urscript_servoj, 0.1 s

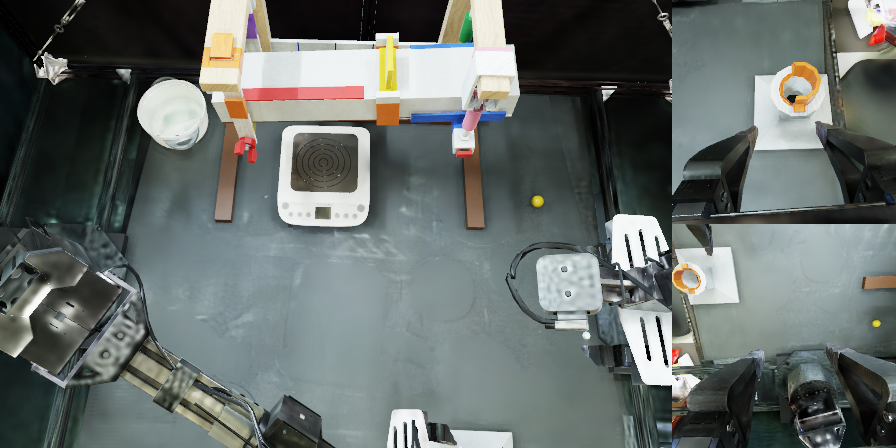R joints 16 -29 19 -2 89 16, -64 -240 278, 1 16 -99, 100 2 1, 60. L joints -28 37 -19 34 37 -52, -233 -127 94, 2 -68 -73, -100 -3 0, 59. Camera -183 23 836, 36 2 -93, 5 -100 0
servoj([0.2726, -0.5022, 0.3320, -0.0365, 1.5611, 0.2756]) # right
rq_move(1) # right
servoj([-0.4881, 0.6497, -0.3313, 0.5998, 0.6416, -0.9086]) # left
rq_move(6) # left

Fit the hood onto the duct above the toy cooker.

rq_move(0) # right
servoj([-0.5062, 0.6726, -0.3583, 0.6203, 0.6432, -0.9295]) # left
rq_move(0) # left
